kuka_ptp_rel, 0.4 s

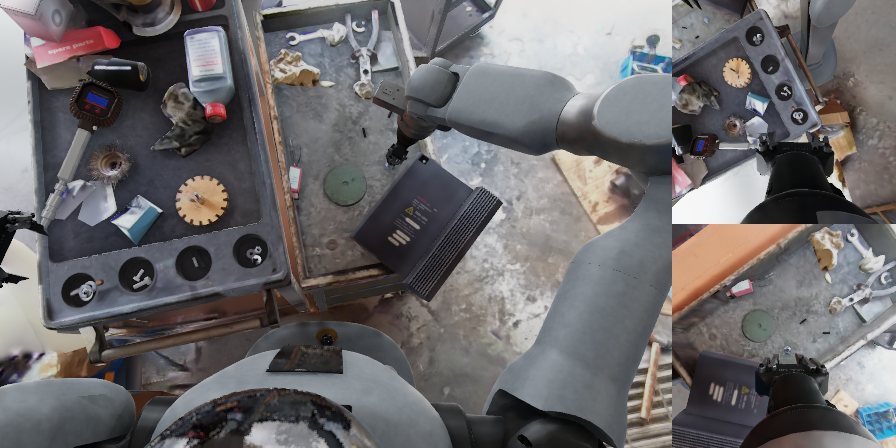R joints -150 -66 74 80 81 -39 -19, 515 -148 -114, 5 11 -99, 90 -43 0, 38. L joints 66 63 11 -125 -33 -19 40, 231 449 129, 0 0 -100, -97 26 0, 70. Camera 101 -27 868, 25 1 -97, 2 -100 0

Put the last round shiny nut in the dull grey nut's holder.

R: PTP_REL {A1 -0.76, A2 -3.21, A3 -3.64, A4 -2.37, A5 2.50, A6 2.65, A7 0.34}
R: GRIP(37.0)
L: GRIP(70.2)
